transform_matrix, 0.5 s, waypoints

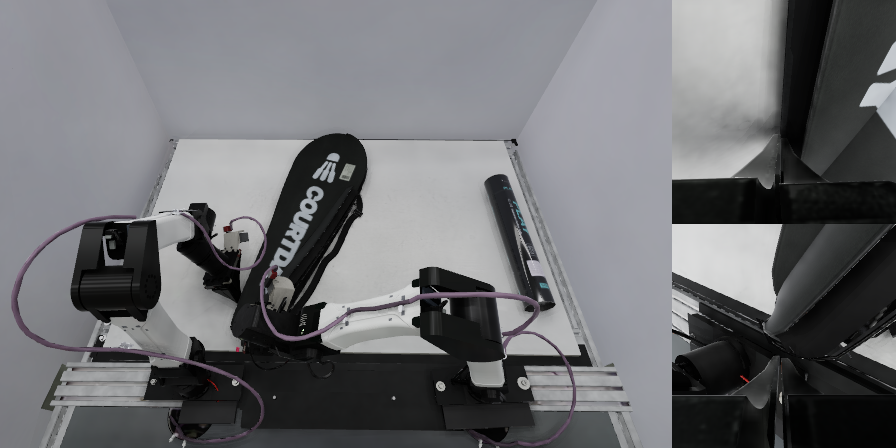R 73 196 73, 40 61 -68, 17 -78 -61, 0. L 198 246 20, -10 -44 -89, -12 -89 45, 0. Camera -163 -7 854, 57 1 -82, 1 -100 -1
right matrix: 0.903 0.166 0.397 0.073 -0.127 -0.778 0.615 0.196 0.411 -0.605 -0.682 0.073; gripper: 0.000
left matrix: 0.989 -0.116 -0.096 0.198 -0.146 -0.885 -0.442 0.246 -0.033 0.451 -0.892 0.020; gripper: 0.000

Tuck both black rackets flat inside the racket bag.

right matrix: 0.758 0.203 0.620 0.074 -0.061 -0.924 0.377 0.170 0.649 -0.324 -0.688 0.042
left matrix: 0.989 -0.117 -0.095 0.199 -0.146 -0.891 -0.430 0.248 -0.034 0.439 -0.898 0.019
